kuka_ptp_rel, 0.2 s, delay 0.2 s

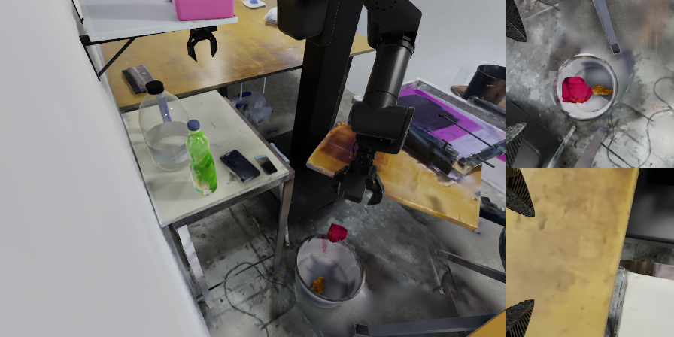R joints 4 -67 25 -130 30 36 76, 290 -317 89, -1 3 -100, 99 17 0, 95. L joints -30 69 -57 -42 90 61 -4, 176 662 -38, -13 1 -99, 52 -85 -8, 92. Camera 719 947 645, -34 -61 -71, -87 49 0

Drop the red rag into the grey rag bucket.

R: GRIP(94.5)
L: PTP_REL {A1 3.24, A2 5.58, A3 1.89, A4 -7.08, A5 6.72, A6 -1.41, A7 4.32}
L: GRIP(94.4)
